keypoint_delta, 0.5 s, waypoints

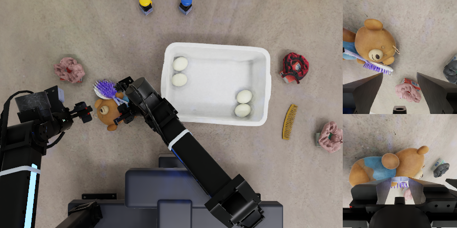R -138 750 40, -59 80 7, -71 -49 -51, 35. L -287 718 17, 10 97 24, -93 18 -32, 63. Camera 853, 1 100 2, 100 -2 0

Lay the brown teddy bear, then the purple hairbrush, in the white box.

R521419510475483484524517518 L500500500496501498504500501
